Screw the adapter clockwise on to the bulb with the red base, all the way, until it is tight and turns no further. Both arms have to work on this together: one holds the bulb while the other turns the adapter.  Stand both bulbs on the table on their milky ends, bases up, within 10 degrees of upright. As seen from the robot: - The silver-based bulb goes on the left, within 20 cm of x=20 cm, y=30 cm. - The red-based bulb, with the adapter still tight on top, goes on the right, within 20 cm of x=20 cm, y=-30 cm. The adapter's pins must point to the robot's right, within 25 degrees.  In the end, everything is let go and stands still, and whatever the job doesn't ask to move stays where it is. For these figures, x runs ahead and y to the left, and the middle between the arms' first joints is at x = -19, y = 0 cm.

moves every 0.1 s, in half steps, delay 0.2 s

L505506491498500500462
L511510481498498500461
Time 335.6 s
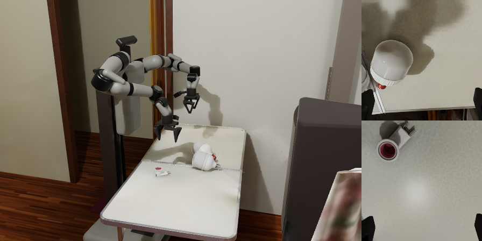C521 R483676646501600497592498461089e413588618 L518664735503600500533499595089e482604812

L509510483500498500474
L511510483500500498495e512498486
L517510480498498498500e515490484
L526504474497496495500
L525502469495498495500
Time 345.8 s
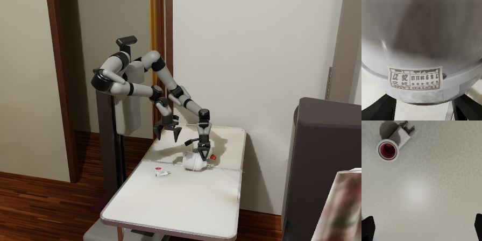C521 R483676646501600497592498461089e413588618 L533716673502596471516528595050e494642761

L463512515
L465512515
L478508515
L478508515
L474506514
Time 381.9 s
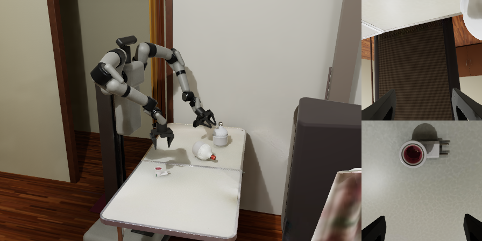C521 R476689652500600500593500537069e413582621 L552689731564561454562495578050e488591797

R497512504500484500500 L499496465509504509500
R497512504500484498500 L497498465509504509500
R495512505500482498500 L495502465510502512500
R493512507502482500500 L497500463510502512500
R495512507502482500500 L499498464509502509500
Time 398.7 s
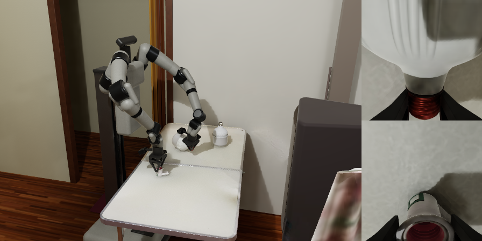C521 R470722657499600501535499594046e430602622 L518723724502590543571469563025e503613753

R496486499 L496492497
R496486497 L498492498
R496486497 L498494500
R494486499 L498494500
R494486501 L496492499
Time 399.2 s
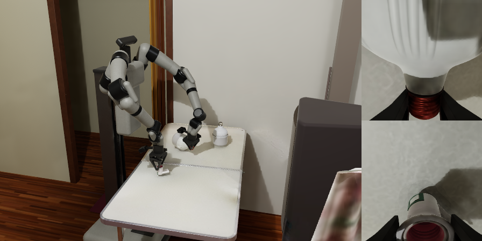C521 R470720657500600501535499594046e430600622 L518722724501591542571469564025e503612753

R492492499 L498494500
R492492497 L500494502
R492490499 L500494502
R494488499 L500492502
R494488499 L500492502
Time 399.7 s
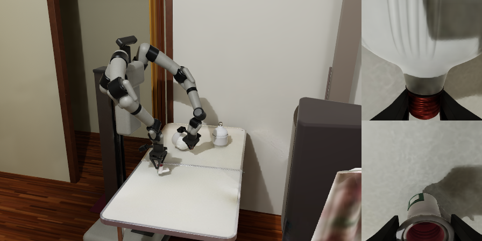C521 R470718657500600501535499594046e429598621 L517721724501591542571470564025e503612754

R492492499 L500494500
R492496499
R492498501
R492498501
R492498501
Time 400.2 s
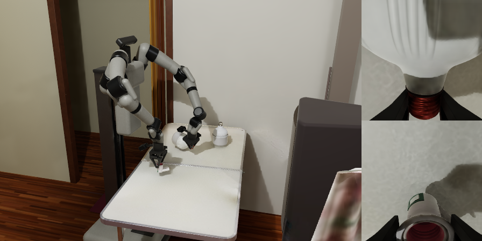C521 R470717657500600501535499594046e429597621 L517720724501591542571470564025e503611754

R496498499
hold
hold
hold
hold
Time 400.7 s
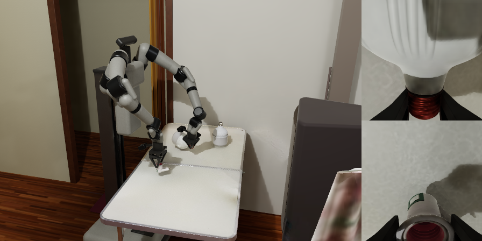C521 R469717657499600501535500594046e428596621 L517720724501590543571469563025e503610754

R498490500 L500488500496500497490
R500480500 L500476500495500495490
R502482498 L506480503
R503482494 L511480508497498493490
R501480494 L505476505495498493490
R501476492 L504470503495498493490
R501478492 L510468503495498493490
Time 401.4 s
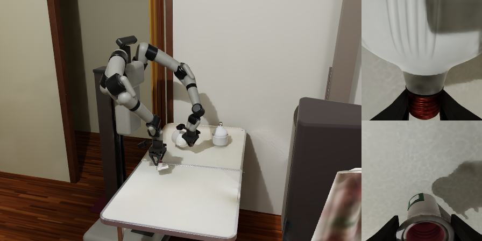C521 R469712656499600501535500594046e427594621 L516715723504592539571470564025e503606758

R501478492 L508470503495498493490
R501484494 L508480503495498495490
R501484490 L508482501495498493490
R500480484 L508478497493498493490
R503474480 L511472496491500491490
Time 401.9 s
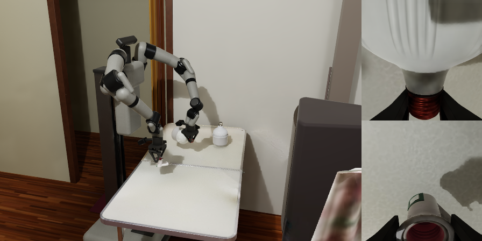C521 R469707655499600501535500594046e424589621 L517709723509593535569469566025e503599763

R505474482 L515472496491500491490
R506474485 L514474498491500491490
R508474487 L515474496489500490490
R509482491 L508484497493500495490
R512484490 L511488496493500495490
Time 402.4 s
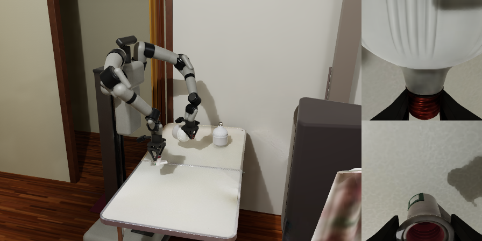C521 R468702650497600499535502594046e421585621 L519702721515595528567469568025e502594767

R510482485 L512488490491500495490e497498520
R513478478 L514484488489502492490e497496522
R514478474 L518484487489502492490
R512480471 L516486488489502492490
R512480471 L518482485487500492490
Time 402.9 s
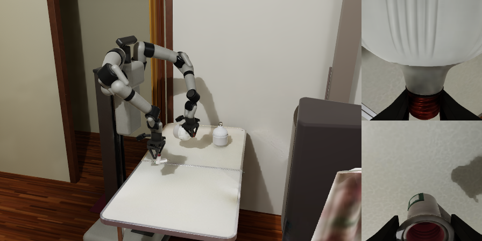C521 R468698646497600500534501594046e419582622 L520699720520595523567470568025e501592771

R514480474 L518480485489500492490
R514480474 L517482482489502492490
R512480473 L517482480487504492490
R510480471 L517482480487504494490
R512480471 L519482481487502494490
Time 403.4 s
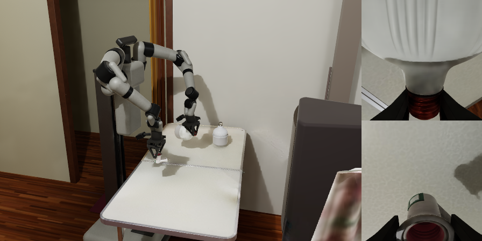C521 R469694640497600500535501594046e417580622 L522696717525596515567472569025e500590773

R512482471 L519482479487502492490
R512482471 L517482480487504492490
R510480471 L517482480487504494490
R511486479 L514488486490502497490
R513486478 L515486484491502495490
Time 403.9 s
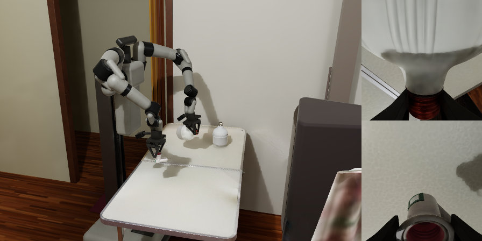C521 R469690634497600501535500594046e415578622 L525693713530595506567475569025e499588776

R511484477 L515484480489504494490
R513480470 L517480478487504494490
R511480469 L519480479487504494490
R510480471 L518480476487506494490
R510480471 L516480476487506494490
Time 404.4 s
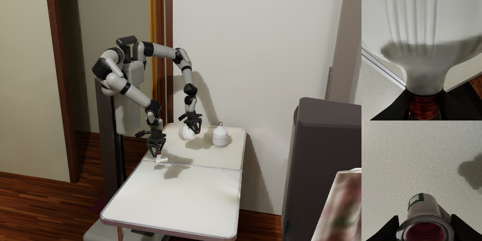C521 R469687629497600501535500594046e414577623 L527690710533594498569477569025e499587777

R512480471 L515480478489504494490
R510482473 L516480474487506494490
R510482473 L519478470485508494490
R510482475 L517478470485508494490
R510482473 L519476470485508494490
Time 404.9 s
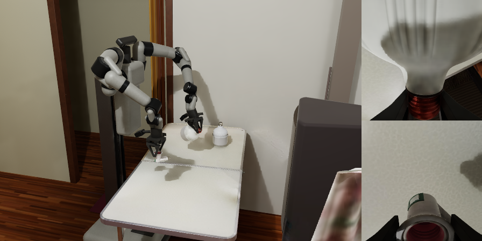C521 R470684623497600501535500594046e413575623 L529687705536592488571481567025e498586778

R510482475 L517476470483508493490
R509486481 L515480478487506494490
R510488487 L511484477488506496490
R510490489 L511484469486508496490
R510490485 L512480463483510493490
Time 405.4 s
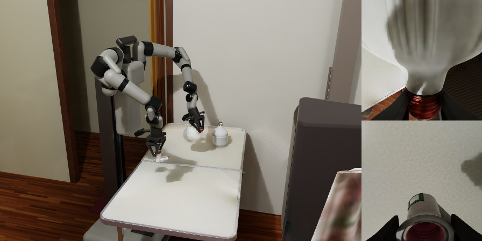C521 R470681618497600501535500594046e412575623 L531683700539590478574484565025e498586779

R510490487 L509482465485510494490
R508490487 L509484469484510496490
R509492491 L509486467484512496490e503518507
R509494495 L507488467484512496490e503520507
R508494497 L503492468486512498490
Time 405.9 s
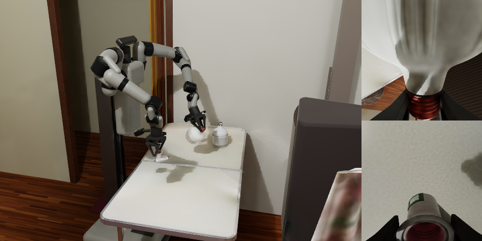C521 R470680616497600501535500594046e412575623 L533679692541584464579488560025e498587780

R508494499 L501494468486512498490
R508494499 L505488464484510496490
R508496499 L503490464484510498490
R506496499 L498492461484514498490
R503498496 L496494461484514496490
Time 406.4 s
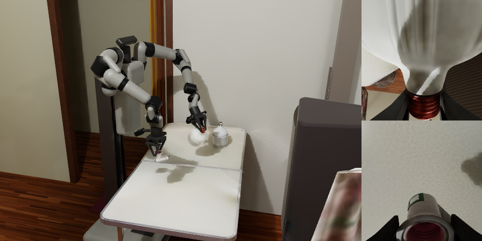C521 R471679616498600501535500594046e412574623 L533678686538579452584492554025e499590780

L496494461486514496490
L495494465486512498490
L495494465486512498490
L493496465486514498490
L489500462486514498490
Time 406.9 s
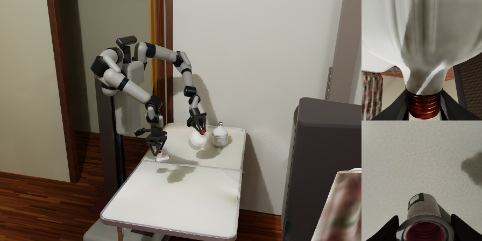C521 R471679616499600501535499594046e412574623 L531678679535573441588496547025e500594779

L487500462486514498490
L487498462486514498490
L485498463486514498490
L485500465486514498490
L482504469488514498490
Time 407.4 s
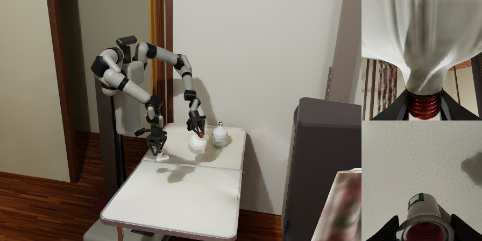C521 R471679616499600501535499594046e412574623 L528679671529566431593498538025e501598777

L482504469488514498490
L478504468488516500490
L483502475490512501490
L483504477490510499490
L481504477490512499490
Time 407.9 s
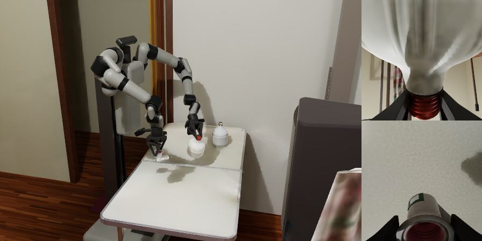C521 R471679616499600501535499594046e412574623 L524681666522560423596501529025e501603774

L475508476490514501490
L473510476488514500490
L473510476488514498490
L473510478490514499490e504504474
L473508480490514499490e504498470
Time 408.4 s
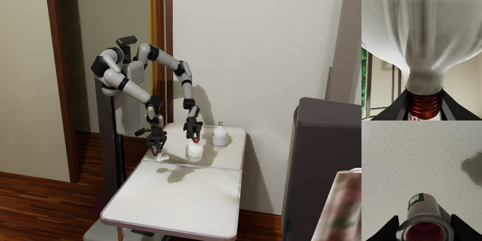C521 R471679616499600501535499594046e412574623 L520683661516553417598502521025e502607772

L472506482492514501490
L477500478490514501490
L473508480490514499490
L468512481490514499490e502508472
L466510481490514501490e501502466
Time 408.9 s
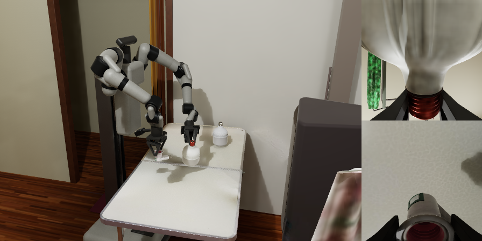C521 R471679616499600501535499594046e412574623 L515686658509548413599502511025e502609767

L474504484494512501490
L480494483490510501490
L473498488490512501490
L465504489490514499490e500500474
L461504488492516501490e501496468
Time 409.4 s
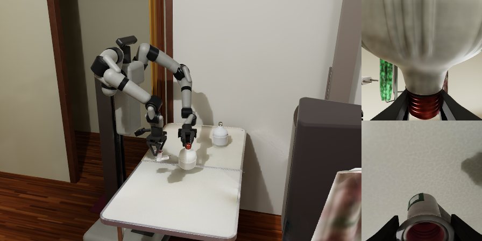C521 R471679616499600501535499594046e412574623 L509688656502542409600503503025e502611763

L464500487492516501490
L472490482488514500490
L477498491492510499490
L473500494494510499490e500494474
L468496495492512499490e498490469
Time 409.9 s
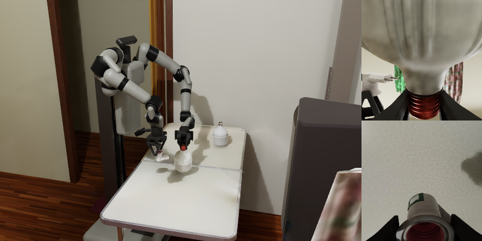C521 R471679616499600501535499594046e412574623 L502690654493537407600503494025e502612758

L467492491492514501490
L471486488490512501490
L466494495492514501490
L466496497492514499490e497498477
L466498497492514499490e498496473
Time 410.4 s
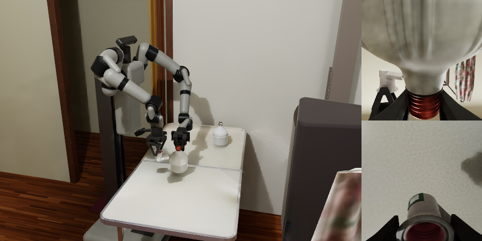C521 R471679616499600501535499594046e412574623 L496689653486532406599503486025e502612755

L471494494494512501490
L481486489492508501490
L480492497494508501490
L480494499494508499490
L478494499494510499490e498498484
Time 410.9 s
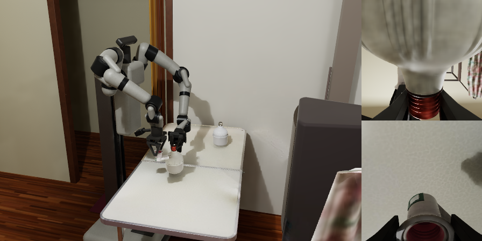C521 R471679616499600501535499594046e412574623 L490689654480528406598502480025e501612751

L478496497494510499490e499498482
L481494495496508499490
L487488492494506499490
L486492496496506501490
L484494498496506501490
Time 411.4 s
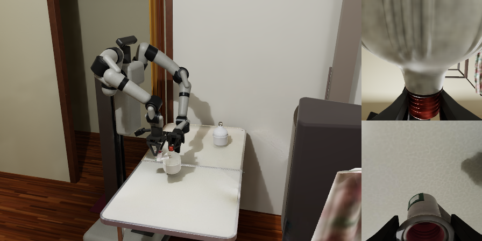C521 R471679616499600501535499594046e412574623 L487689654476526407597502476025e501612750

L480496499496508499490
L484494498496508499490
L484494498496508499490
L482496497496508501490
L480496499494508499490
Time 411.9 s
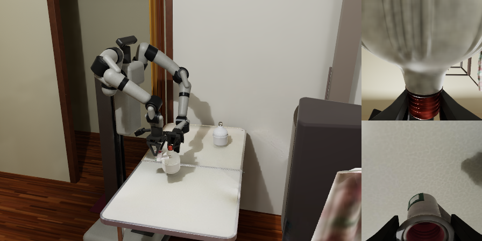C521 R471679616499600501535499594046e412574623 L486688654474525407596501474025e501612749

L480496499494508499490
L482496499496506499490
L484498498496506501490
L486496498496506499490
L488496498e498498488
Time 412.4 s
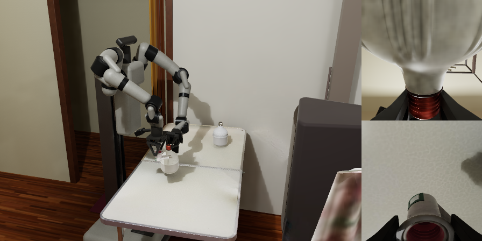C521 R471679616499600501535499594046e412574623 L483688654472523407596501471025e501613749

L490496499
L497496495
L503494492
L503492494
L499494494
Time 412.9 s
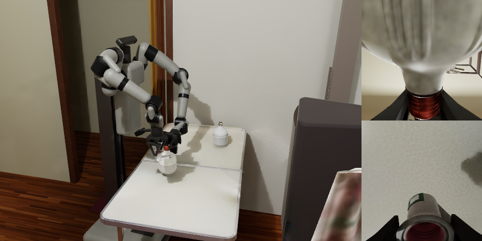C521 R471679616499600501535499594046e412574623 L481689655469523408595501469025e500613748

L498496498
hold
hold
hold
L502504500
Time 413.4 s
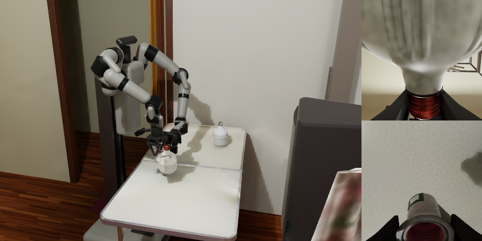C521 R471679616499600501535499594046e412574623 L481688654469522407595500468025e500613748

L502510500
L500512500498500502490
L492510501
L490510502
L493508503
L493510503
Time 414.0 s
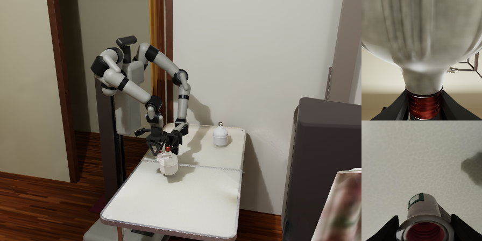C521 R471679616499600501535499594046e412574623 L482690654471521407595500470025e500615748

L493510503
L492512503
L490508502
L490508501
L490508501
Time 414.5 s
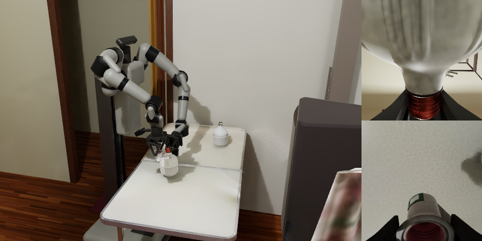C521 R471679616499600501535499594046e412574623 L483692654471521407595500470025e499617747

L492512503
L492510503
L492508503
L492510503
L489510504500504500536
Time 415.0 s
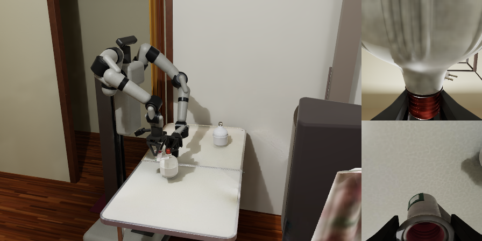C521 R471679616499600501535499594046e412574623 L483694654471520407595500470025e499619747

L489510504500504500536
L489508506502504500532
L491506505502504500512
L493506505
L493506503
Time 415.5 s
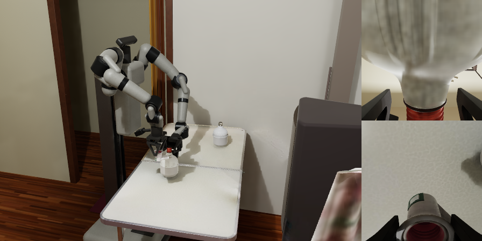C521 R471679616499600501535499594046e412574623 L483694654470520407595500470059e499620747

L495504503
L496502501
L496502501
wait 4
L501496506502496502500
L504490513503494507500
L510482518505490509500
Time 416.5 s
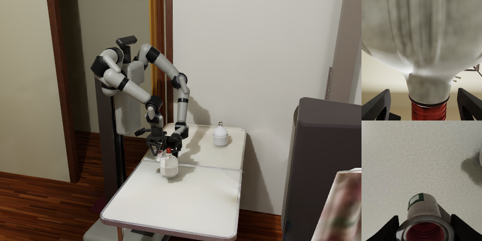C521 R471679616499600501535499594046e412574623 L481694654469520407595501468059e499619748

L527484524509486509500
L524482526509484509500
L521484523509486509500
L521486523509486509500
L523484524508484511500
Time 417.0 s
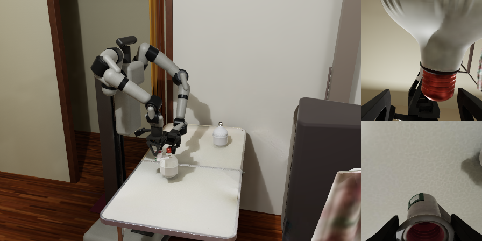C521 R471679616499600501535499594046e412574623 L481689658473521406596511474059e501614752

L521482525510482514500e505480545
L522482526510482514500e503480551
L528486516507484507500
L522488515508484511500
L523480511512478518500
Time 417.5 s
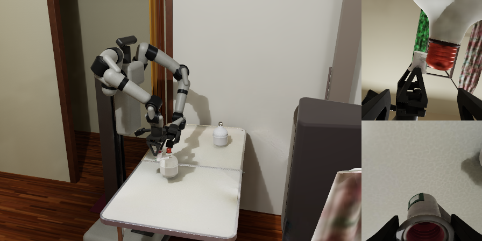C521 R471679616499600501535499594046e412574623 L483685663479525405596522484059e502609760

L522478513512478518500
L525476512513476518500e498478544
L525476508517472525500e495480548
L525476510518468529500
L522480513520468527500
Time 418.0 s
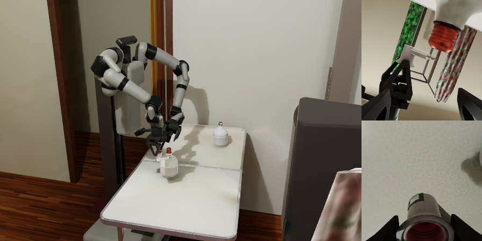C521 R471679616499600501535499594046e412574623 L484678664489531406592540502059e501603767

R503500508504504501490 L525474510519470525500
R504500517506506501490 L525472508517470525500
R506500525510508503490 L521480507515474522500
R508500527509508505490 L517486509513478518500
R510500528512508504490 L517488509512480516500
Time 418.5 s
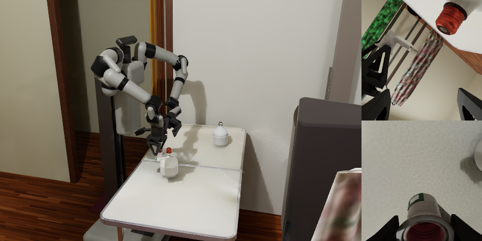C521 R472679618498600505539496592046e413575623 L486673666500543410576559528059e500597773

R507502523508506503490 L515490508510484512500
R505504523507506505490 L515492506509486509500
R506502527509508505490 L515492506508486511500e495496518
R505502531513508506490 L515492506508486511500
R506502529511508506490 L515492508508486511500
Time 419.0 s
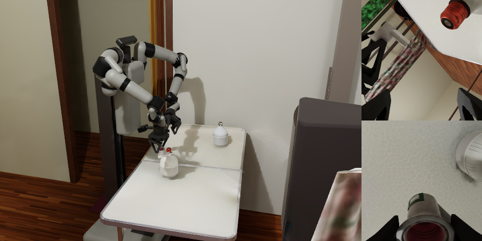C521 R474678625496599515546488588046e415575623 L488669666504550413566564540059e499594776

R506502527509508505490 L509498509510486512500
R508500529511506506490 L511492506508488513500
R506500529511506506490 L511492508506490513500
R506498529511508506490 L515492508504490513500
R507498531511508506490 L511492508504490513500
